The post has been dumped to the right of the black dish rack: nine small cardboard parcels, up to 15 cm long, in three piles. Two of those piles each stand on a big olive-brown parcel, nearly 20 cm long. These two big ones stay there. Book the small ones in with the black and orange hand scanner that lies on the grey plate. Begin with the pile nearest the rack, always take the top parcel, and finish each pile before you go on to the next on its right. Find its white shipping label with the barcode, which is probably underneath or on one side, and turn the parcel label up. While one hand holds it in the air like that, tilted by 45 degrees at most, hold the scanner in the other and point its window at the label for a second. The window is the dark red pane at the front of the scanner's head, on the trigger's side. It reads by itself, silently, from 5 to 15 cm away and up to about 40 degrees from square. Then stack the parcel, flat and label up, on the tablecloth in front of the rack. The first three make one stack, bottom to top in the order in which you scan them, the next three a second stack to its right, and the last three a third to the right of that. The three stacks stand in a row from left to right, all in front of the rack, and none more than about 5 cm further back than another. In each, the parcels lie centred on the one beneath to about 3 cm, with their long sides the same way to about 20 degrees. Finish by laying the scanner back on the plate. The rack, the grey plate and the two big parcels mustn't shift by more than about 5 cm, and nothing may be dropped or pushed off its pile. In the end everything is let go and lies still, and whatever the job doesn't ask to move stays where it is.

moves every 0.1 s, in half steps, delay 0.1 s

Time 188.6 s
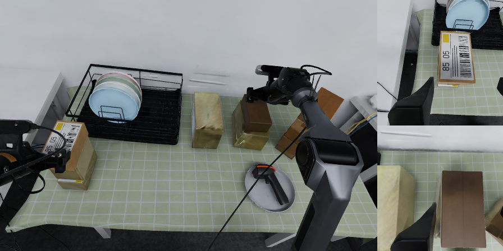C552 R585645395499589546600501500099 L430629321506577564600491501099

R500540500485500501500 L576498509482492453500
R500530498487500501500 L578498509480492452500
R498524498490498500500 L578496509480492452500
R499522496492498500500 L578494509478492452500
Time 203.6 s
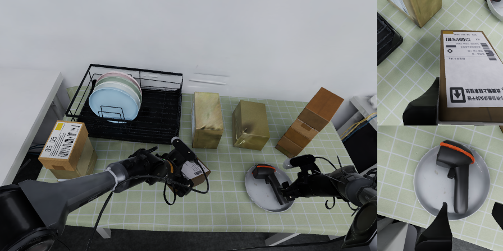C552 R603667322490595530595501530071 L513665325537588531563501423080

L502514500516516510490
L504516501516518510490
L506512501513512505490
L507506504508508502490
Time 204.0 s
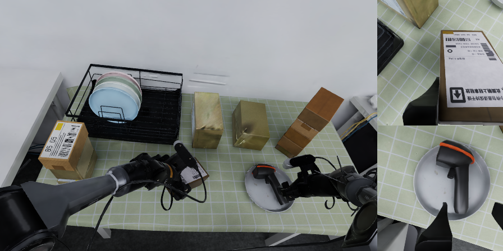C552 R603667322490595530596501529071 L512666324535588533558508419080

L509504504506504499490
L509502504504504499490
L509502504
L509504504
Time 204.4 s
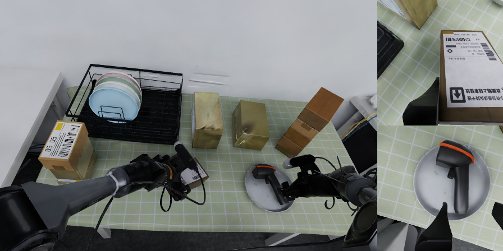C552 R603667322490595530596501529071 L512666325535588533557509418080

L509502504
L506504501
L504502501
hold
